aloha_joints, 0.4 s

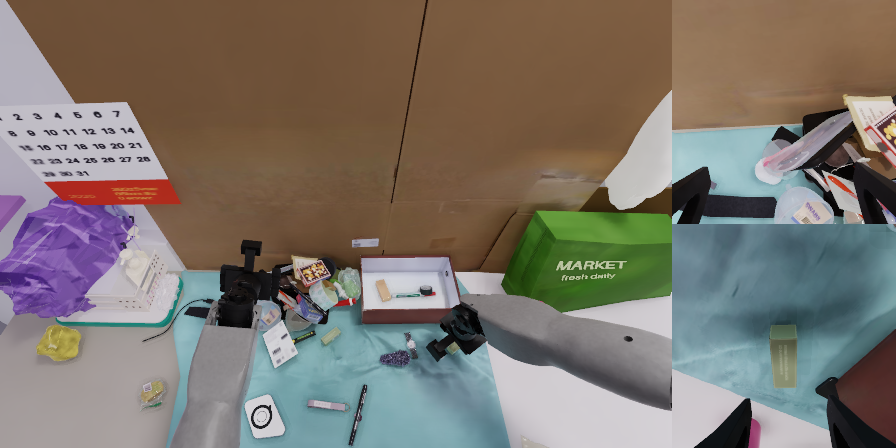R joints -43 -45 90 81 33 -18 56, 486 -266 78, 9 -16 -98, 85 53 -1, 46. L joints -6 8 -1 -99 -1 41 -1, 594 271 246, 79 8 -61, -2 -99 -15, 89. Torso joints -75. Base. Camera 158 60 968, 63 1 -77, 1 -100 -1
[-0.109, 0.132, -0.019, -1.728, -0.019, 0.708, -0.014, 0.99, -0.757, -0.788, 1.566, 1.409, 0.569, -0.306, 0.969, 0.51, -0.075, 0.000, 0.000, 0.000]

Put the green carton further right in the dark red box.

[-0.109, 0.132, -0.019, -1.728, -0.019, 0.708, -0.014, 1.00, -0.720, -0.726, 1.576, 1.291, 0.572, -0.266, 0.896, 0.50, -0.075, 0.000, 0.000, 0.000]
